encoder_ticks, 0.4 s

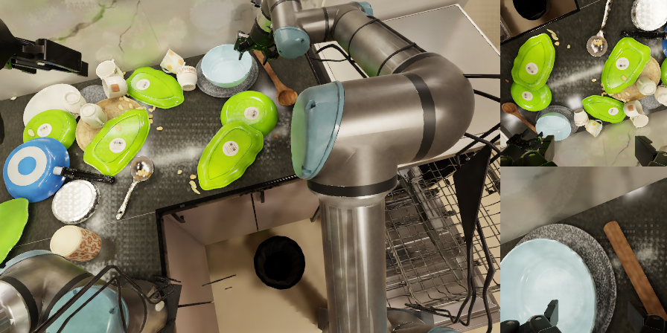R joints 104 -40 62 -125 -73 -168, 771 101 76, 14 33 -93, 9 -94 -32, 77. L joints 72 -126 111 -103 -82 -15, 378 357 436, 48 -2 -88, 2 100 -1, 88. Camera 77 -10 771, 41 10 -91, 11 -99 -6
3229,1596,2754,621,1217,135,77,2864,617,3315,872,1111,1878,88

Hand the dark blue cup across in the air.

3228,1593,2757,621,1217,134,87,2864,617,3315,872,1111,1878,88
